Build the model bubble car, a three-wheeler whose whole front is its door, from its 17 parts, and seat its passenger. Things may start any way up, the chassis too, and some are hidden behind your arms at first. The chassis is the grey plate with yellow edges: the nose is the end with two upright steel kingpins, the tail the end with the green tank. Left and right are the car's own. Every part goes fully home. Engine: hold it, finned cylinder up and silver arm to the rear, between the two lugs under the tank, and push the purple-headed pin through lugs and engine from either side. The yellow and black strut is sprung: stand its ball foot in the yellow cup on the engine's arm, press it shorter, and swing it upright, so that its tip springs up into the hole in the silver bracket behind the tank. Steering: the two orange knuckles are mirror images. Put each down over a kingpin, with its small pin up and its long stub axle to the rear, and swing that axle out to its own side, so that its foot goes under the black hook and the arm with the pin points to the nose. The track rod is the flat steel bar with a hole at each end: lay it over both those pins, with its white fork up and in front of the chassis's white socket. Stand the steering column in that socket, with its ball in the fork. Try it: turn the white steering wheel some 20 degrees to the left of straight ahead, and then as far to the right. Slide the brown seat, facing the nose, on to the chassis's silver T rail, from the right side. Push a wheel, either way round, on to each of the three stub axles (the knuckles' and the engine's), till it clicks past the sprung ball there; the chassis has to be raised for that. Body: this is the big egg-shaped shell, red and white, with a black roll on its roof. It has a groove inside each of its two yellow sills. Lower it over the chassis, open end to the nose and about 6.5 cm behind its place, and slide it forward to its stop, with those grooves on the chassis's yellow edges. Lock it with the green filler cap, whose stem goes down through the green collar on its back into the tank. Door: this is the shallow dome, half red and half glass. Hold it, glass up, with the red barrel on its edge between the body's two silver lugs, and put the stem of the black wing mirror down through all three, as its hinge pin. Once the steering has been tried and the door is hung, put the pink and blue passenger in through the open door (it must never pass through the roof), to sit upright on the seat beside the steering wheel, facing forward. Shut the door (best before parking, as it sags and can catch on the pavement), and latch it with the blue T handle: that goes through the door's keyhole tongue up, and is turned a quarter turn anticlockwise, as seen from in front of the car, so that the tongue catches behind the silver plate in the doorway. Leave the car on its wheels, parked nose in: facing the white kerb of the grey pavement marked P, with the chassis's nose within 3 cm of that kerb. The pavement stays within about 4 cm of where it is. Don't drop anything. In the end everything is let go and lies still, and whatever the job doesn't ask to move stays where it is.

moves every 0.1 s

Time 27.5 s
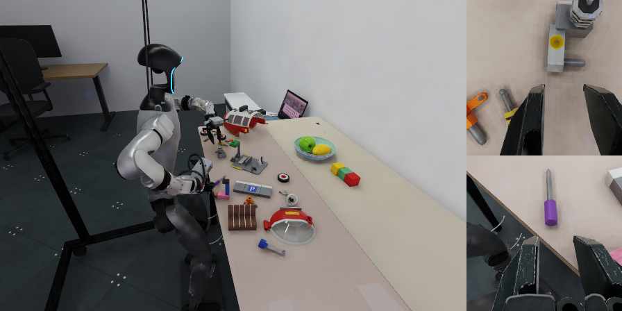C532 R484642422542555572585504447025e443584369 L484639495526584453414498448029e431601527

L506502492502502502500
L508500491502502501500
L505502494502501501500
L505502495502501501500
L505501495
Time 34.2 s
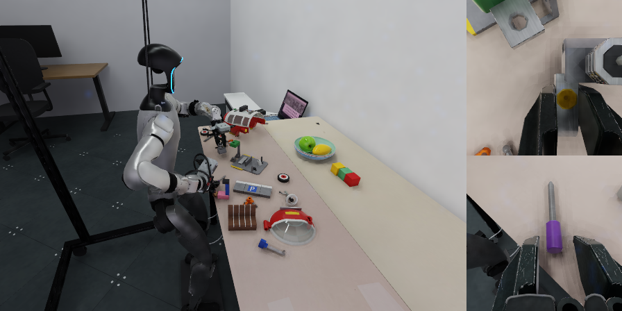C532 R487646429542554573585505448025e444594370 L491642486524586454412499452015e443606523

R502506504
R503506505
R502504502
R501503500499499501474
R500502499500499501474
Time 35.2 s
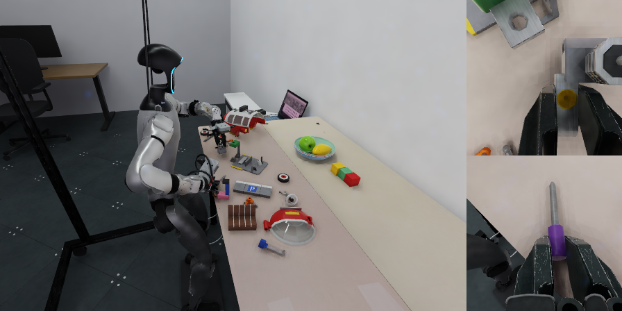C532 R488647431541554574586505449011e445596371 L491642486524586454412499452015e442605524

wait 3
R500489500 L501494511502497498490
R500478500 L502488522505494497490
R498477502 L503483531507492496490
R498481504 L504481533507491496490
R497486504503500498490 L504481535507490496490
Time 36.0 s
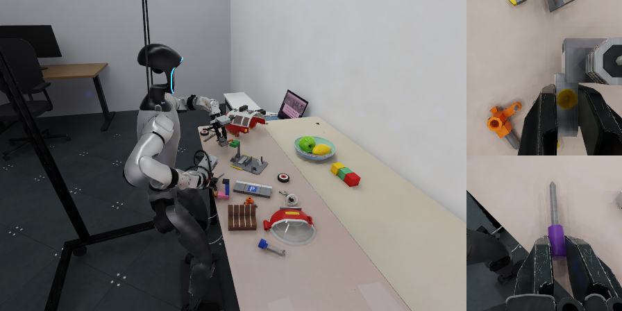C532 R487643429540557572586505449011e446590370 L493636497532588465418508444015e439600526

R498488504503500498490 L503488522504493497490
R500493515503502500490 L503485522505493496490
R500499524503504502490 L503480526506493495490
R496505529503505505490 L502475532508491494490
R496508529503503507490 L502472530508492494490
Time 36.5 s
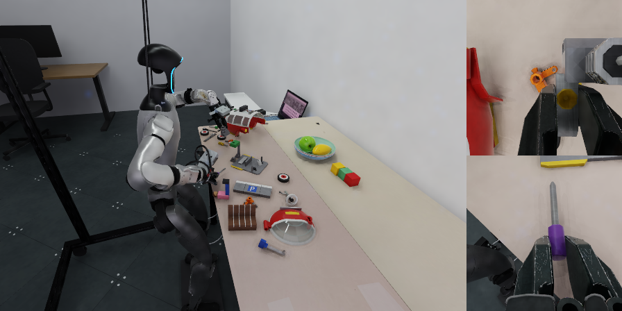C532 R488641437544554572583507445011e447595371 L494628509542588478425519436015e436594528

R501506532505500506490 L503469529508492493490
R505504533506498506490 L503467528508492493490
R501504521504498505490 L502479519505495495490
R504508517502498505490 L501477516505496494490
R509508520503498503490 L502471516506496493490
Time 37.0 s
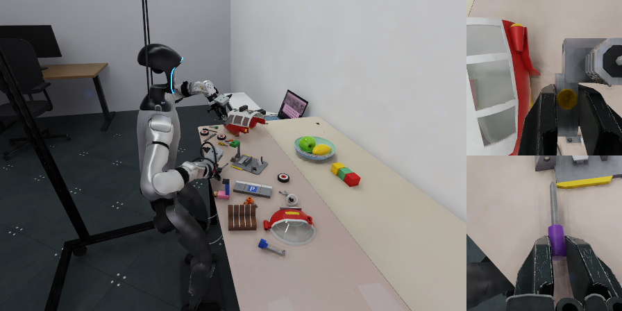C532 R491643448540551576583515446011e451607375 L495616518551586490433532433015e433588529

R515508526505498502490 L503461519509495490490
R508507516503498502490 L502474512506497494490
R502504507 L502472509506498493490
R498501502 L503467507506498492490
R499498503 L504459507508498489490
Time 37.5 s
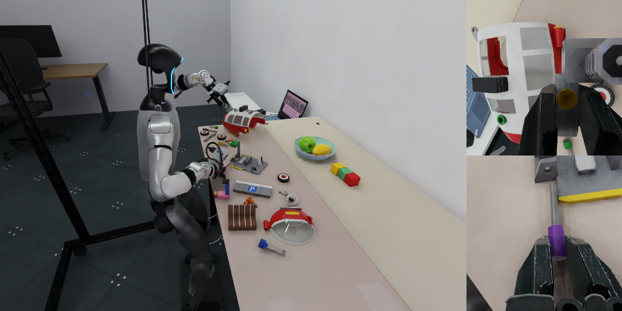C532 R494645452538549578583519448011e455613380 L496602522561579501440548436015e431581529

R499498503 L503473505505499492490
R500497502 L502474501504500492490
R500497502 L504468498504501490490
R500498502 L505460496506502488490
L505462493504502487490
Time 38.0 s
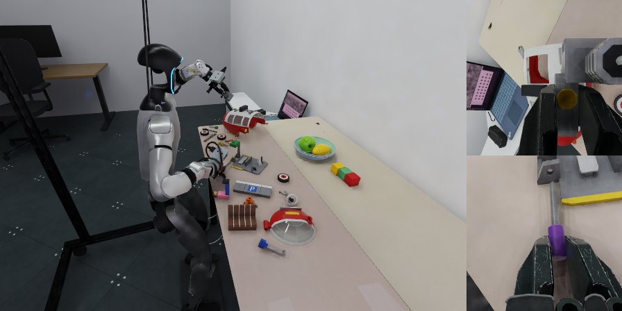C532 R494645453538549579584519448011e455613380 L498586520574567504447562442015e431577528

L505466491503503487490
L505471491502503489490
L505471490500502488490
L506470488498503487490
L506480492497502490490
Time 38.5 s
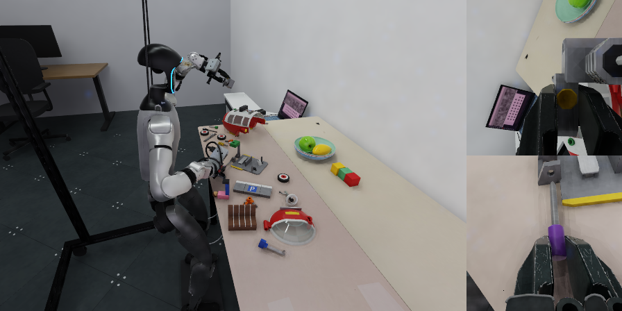C532 R494645453538548579584519449011e455613380 L500570513588548499459574447015e433574528

L506480493495501489490
L506477492493502486490
L507472492490502483490
L507474496487500483490
L508481501484498486490
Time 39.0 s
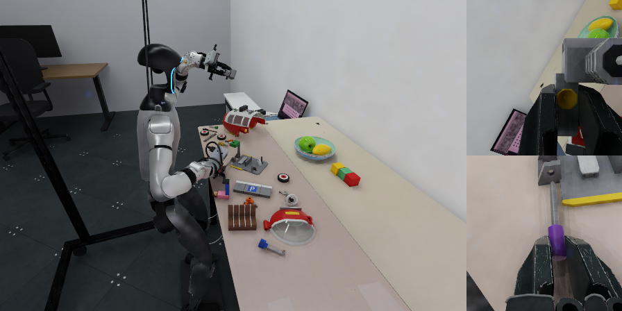C532 R494645453538548579584519449011e455613380 L503560508596527490472574439015e439578528

L509487505482497488490
L511497511480494491490
L513507513479493494490
L516521515480492500490
L518530515480491504490
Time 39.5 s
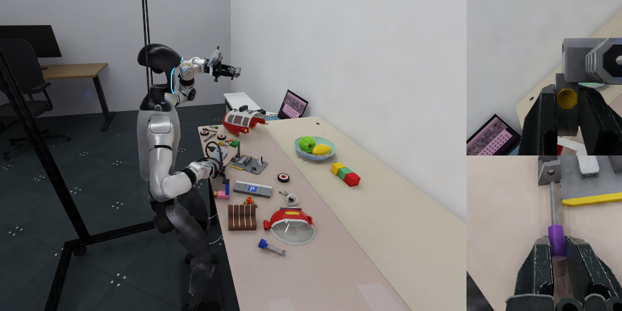C532 R494645453538548579584519449011e455613380 L508562510598515489483555418015e448587527

L517536513484491507490
L515539509487493509490
L512538507491494510490
L510539502493496511490
L508541498494497512490
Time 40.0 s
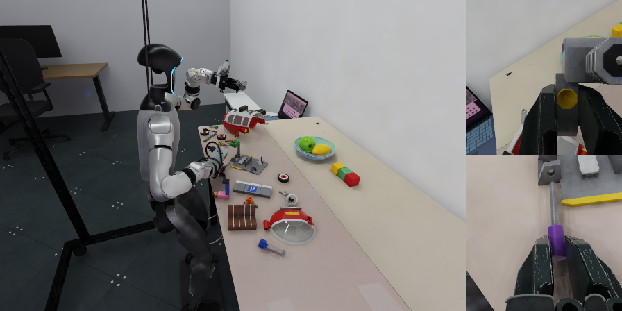C532 R494645453538548579584519449011e455613380 L514578513596527494484537408015e452596524

L508545494494498513490
L505530493496500509490
L503530492497500509490
L501535491498501511490
L501544487497502514490
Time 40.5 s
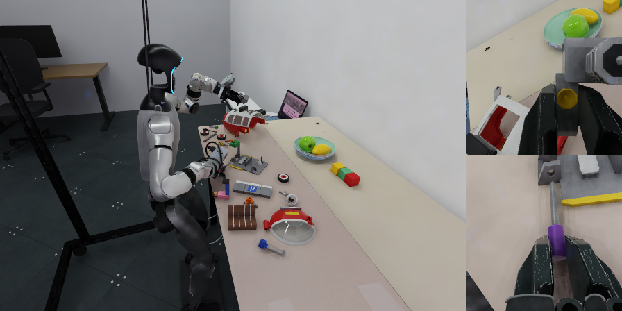C532 R494645453538548579584519449011e455613380 L515593509591541492479529407015e451600523

L500544486497502514490
L499544485497502515490
L498544485497503515490
L498530489498502510490
L496528488499503509490
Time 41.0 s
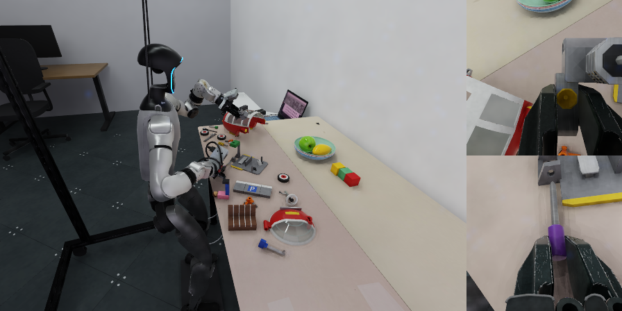C532 R494645453538548579584519449011e455613380 L514608504581557488472520406015e451605521

L493531485500504510490e497505499
L490540482500505514490
L493527486499504510490
L492526486499503509490
L488531485500504511490
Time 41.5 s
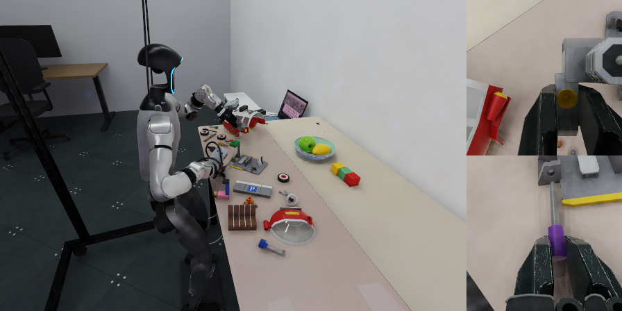C532 R494645453538548579584519449011e455613380 L510620498572568484464515408015e450607520

L486538481499506514490e495503500
L483537480500507514490e495501501
L481536478499507514490
L480532478499507513490
L485522485499505509490
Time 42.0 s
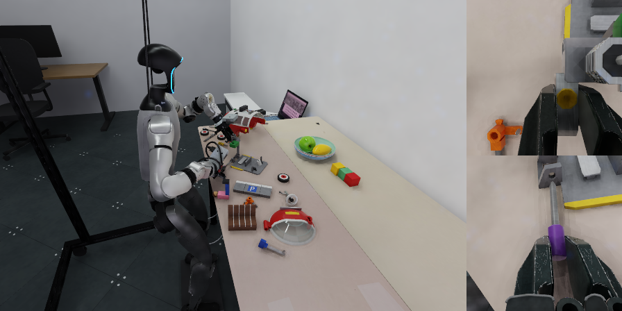C532 R494645453538548579584519449011e455613380 L503634491556580478454507411015e449609519

L486520488500504508490e496495504
L488518489500504507490e496493506
L489518487499504507490
L491514487498504506490
L492512490499503505490
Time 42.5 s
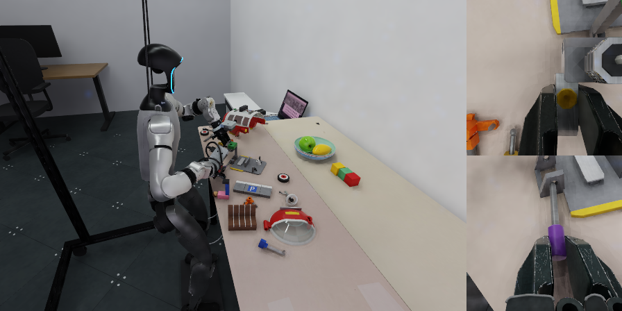C532 R494645453538549579583519448011e455613380 L499640488548585476450504413015e448608520

L493510491499503505490e500492504
L493509492499503504490e500490506
L494509493498502504490
L494509491498502503490
L495507493499501503490
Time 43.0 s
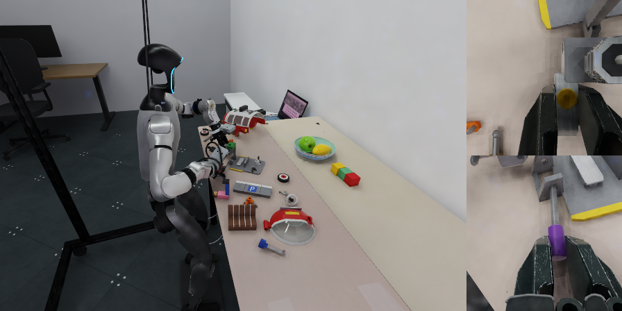C532 R494645453538549579584519448011e455613380 L497644486543587474447501415015e448606522

L496505495e501496502
L497504496e500495503
L499502498
L499501496
L499501498
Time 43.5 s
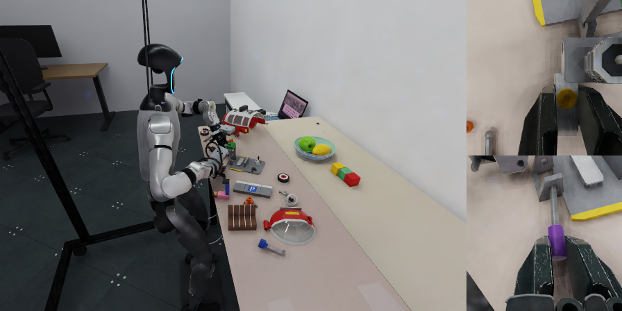C532 R494645453538549579584519448011e455613380 L496645485541587474447500415015e448605522

L500501498
hold
hold
hold
hold
L498500496500498500490
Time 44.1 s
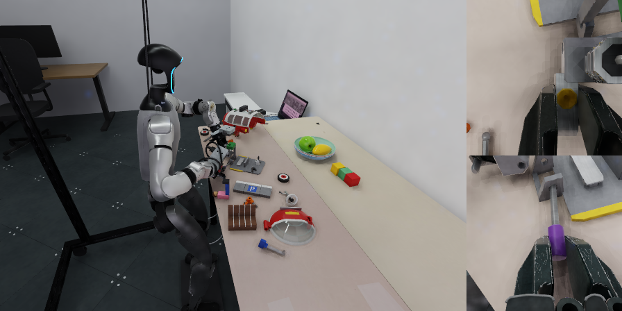C532 R494645453538549579584519448011e455613380 L496645485542587474447500415015e448605522

L496501493500495500490
L494501489499493500490
L494501488498492500490
L494501490499492500490
L493502491499494501490
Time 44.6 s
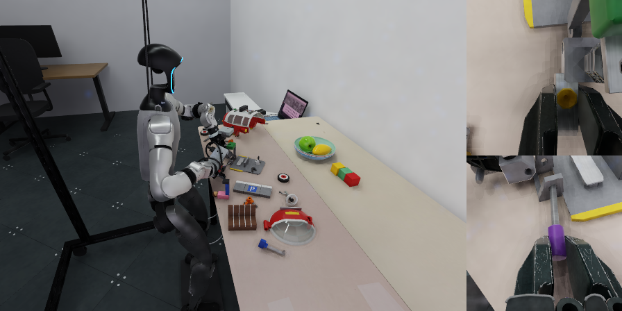C532 R494645453538549579584519449011e455613380 L495645481545587479457500410015e448608520

L493502492499495501490
L494502491499496501490
L494502491499495501490
L494503491499496501490e501500499
L494502494e501498501
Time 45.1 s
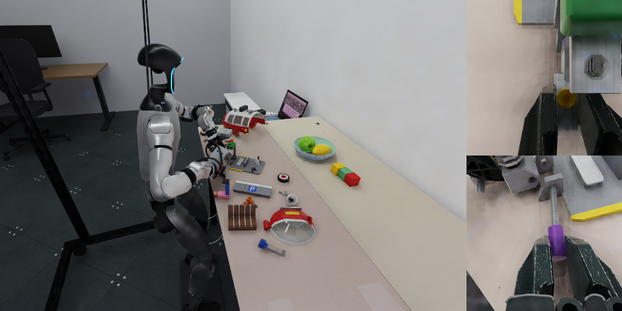C532 R494645453538549579584519449011e455613380 L494645478547586482464500407015e449610519

L496502497
L497501498
L498501498
L498500499
L498500499
L498500499
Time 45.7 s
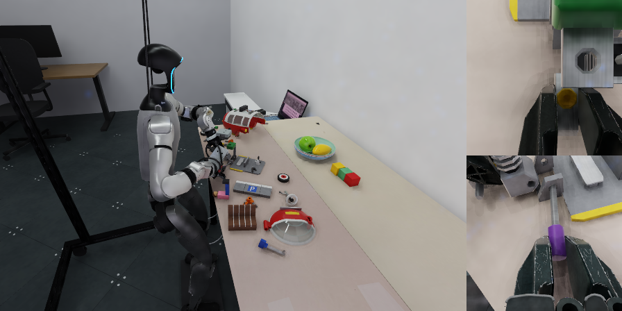C532 R494645453538549579584519448011e455613380 L493646477547587481464499407015e449609519

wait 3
L503501499
L506502498
L508502498501499500490
L508502498
L506501498
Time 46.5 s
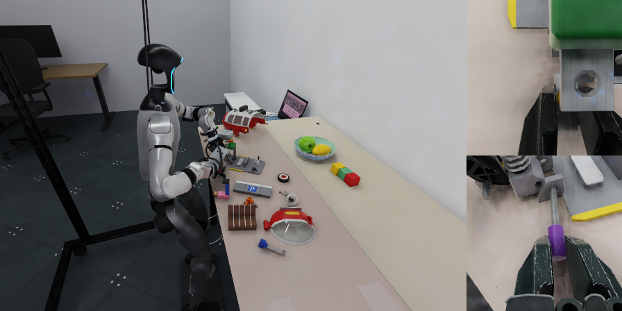C532 R494645453538549579583519448011e455613380 L495646476546587482464500407015e451610518

L507501499
L508501498
L507501499
L504500499
L503499499
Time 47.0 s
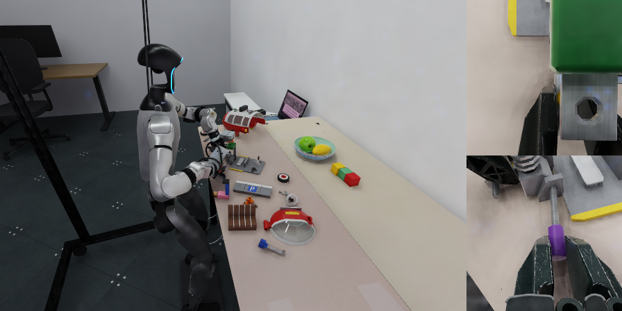C532 R494645453538549579584519448011e455613380 L497647476546587483465500406015e452610517

L502499499
L502499499
L502499499
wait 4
R501500497500496500490
R502501494499491500490
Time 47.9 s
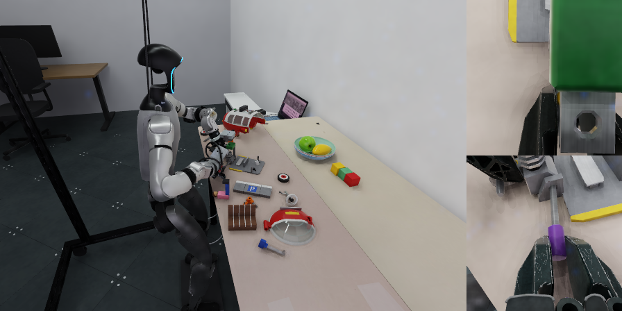C532 R494645453535549580585519451011e455612379 L497647476546587482464500407015e452610517

R503501494499491500490
R504502493500491500490
R504502492500491501490
R505503492500492501490
R504503495499496500490
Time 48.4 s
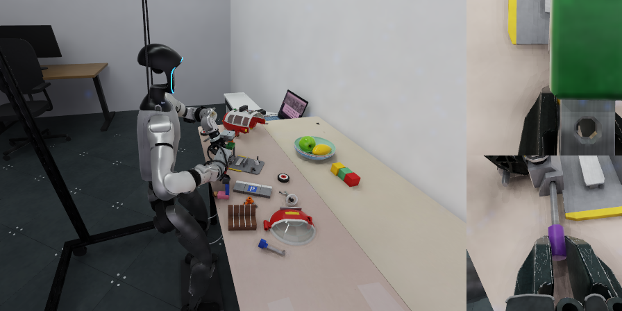C532 R494645451523548585591520464011e458609378 L497647475546587482464500407015e452610517

R503502496
R502502497
R502502497
R502502497
R502502498
R501501498
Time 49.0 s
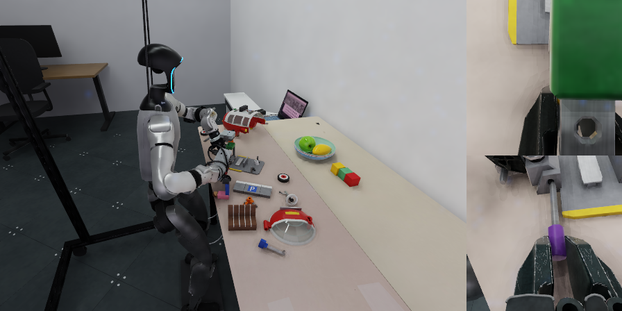C532 R495645450523548584591519464011e458609378 L497647475546587482464500407015e452610517

hold
hold
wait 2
R498501500
R496501500501500500490
R497500501
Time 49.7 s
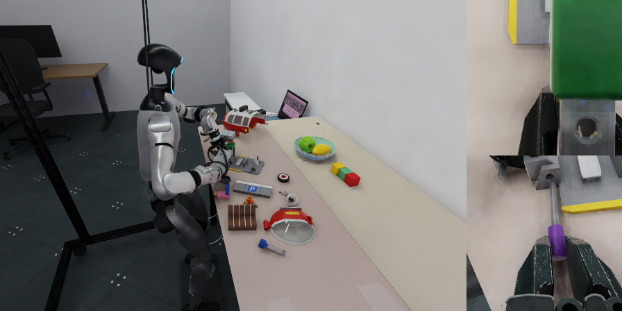C532 R495646450523549584591519464011e458609378 L497647475546587482464500407015e452610517

R498499502
R499498502
R499498502
R499499502
R499499502
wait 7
R500499500
hold
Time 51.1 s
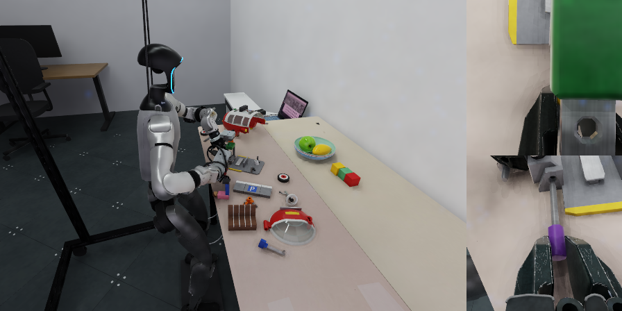C532 R494646450523548585591519464011e458609378 L497647475546587482464500407015e452610517

hold
hold
hold
R502500502
R503500504
R502501505
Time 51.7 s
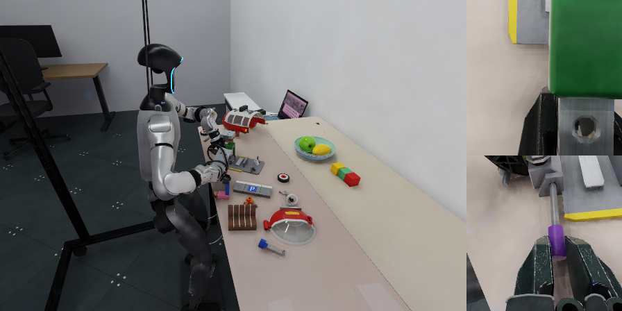C532 R495645451523547585592518465011e458610379 L497647476546587482465500406015e452610517

R501503506
R503502508
R504502510
R504502511
R503502512
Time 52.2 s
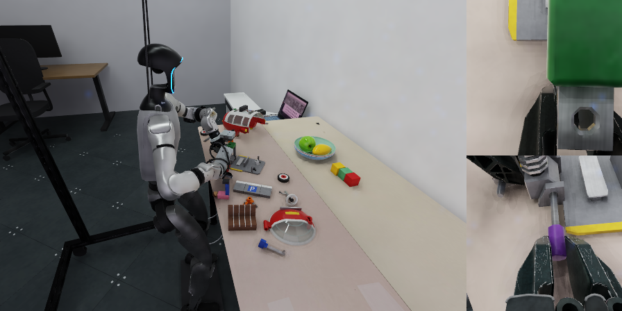C532 R497645455524548585592518464011e461612381 L497647476546587483465500406015e452610517

R503502512
R503502512
R501502508
R501502507
R500502508
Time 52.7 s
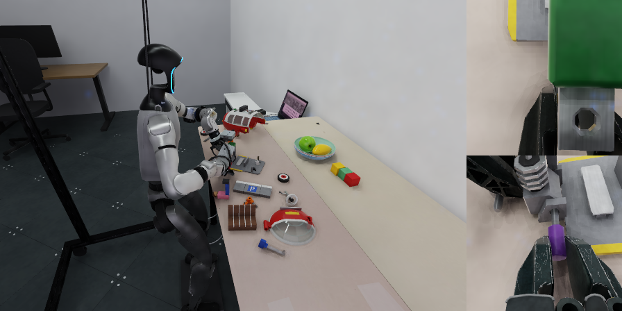C532 R499645459524548585592518464011e463614384 L497647476546587483465500406015e452610517

R501502509
R501502508
R501502508
R501502509 L499500497
R500501508 L498500496
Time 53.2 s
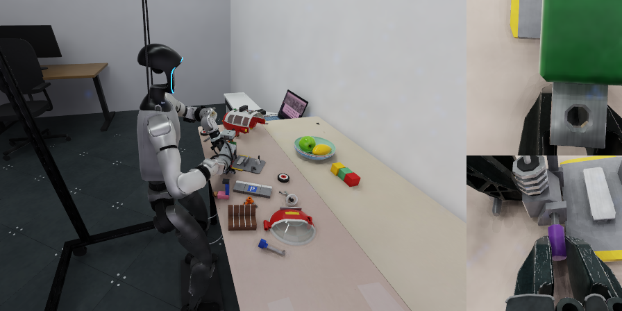C532 R500645462523548584592518464011e465616386 L498647478547587486466503406015e452610517

R499501505 L498500496
R498501503 L498500495
R498501503 L498500495
R498501504 L498500495
R498501504 L498500495
R498501503 L498500495
R499501503 L498500495
R499501503 L498500495
R498501503 L498500495
R498501503 L498500495
R498501503 L498500495
R498500503 L498500495
R498500503 L498500495
R496500498 L498500495
R494500492 L498500495
R493500488 L498500495
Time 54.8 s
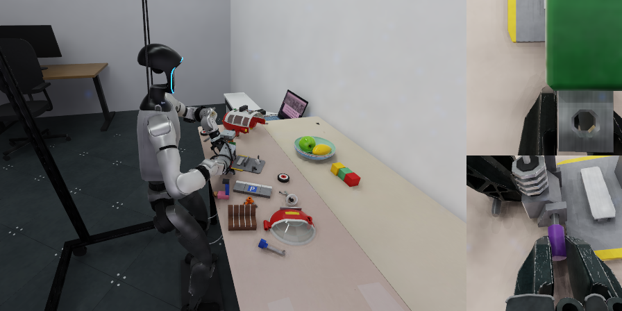C532 R499645460524548584592518464011e464615386 L497647476547587483465501406015e452610517

R493500486
R495501491 L500500502
R496501491 L502500505
R497502490 L503500508503498499490
R496502488 L503500508503498499490
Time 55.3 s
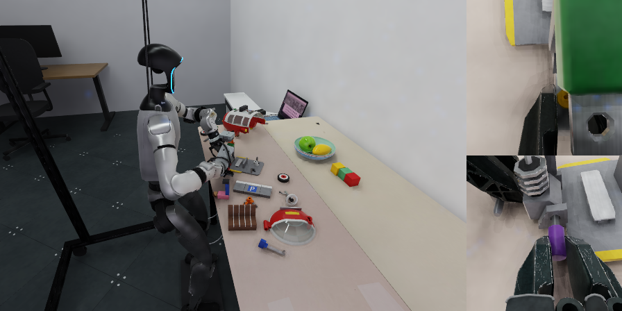C532 R497644457524546585592518465011e462613382 L496646473545587477462496408015e453611517

R497504491 L504501510504498499490
R497505490 L504501511504497499490
R497505489 L505501513505497498490
R497505487497500501490 L505501513505497498490
R497506487496500501490 L505501515506496498490
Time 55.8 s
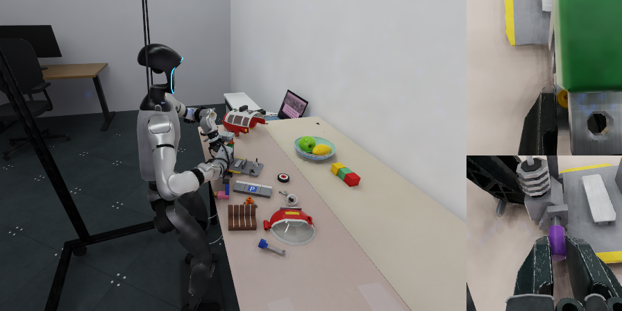C532 R496643455524545586592518465011e460612381 L495646471544586474460493409015e453611516

R498507489496501501490 L506502517507495498490
R498508491496501502490 L506502518508495498490
R498509492496501502490 L506502519508495498490
R499509492496501502490 L506502519508495498490
R499509492496500502490 L506502519508495498490
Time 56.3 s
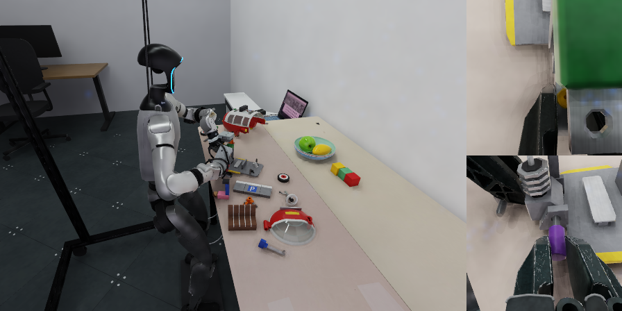C532 R496643454524545586592518465011e460611380 L495646470544586473460492409015e453611516

R499509492496500502490 L506502519508495498490
R499509492496501502490 L506502519507495498490
R499509492496501502490 L507502519507495498490
R499508492496501502490 L507502519507495498490
R500508493496501502490 L507502519508495498490
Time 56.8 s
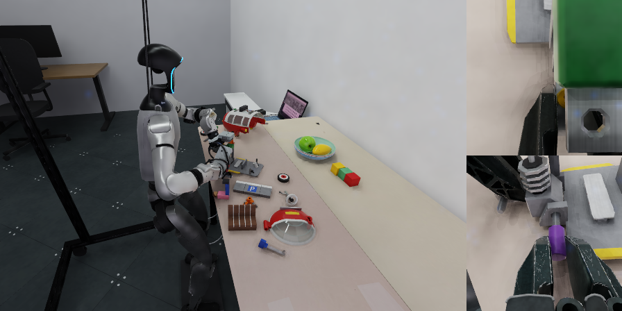C532 R496644453524546586592518465011e459611380 L496646473545587477462496408015e453611516

R500508493496501502490 L506502518507496498490
R499505498 L501500504
R499503499
R500503499
R499503499
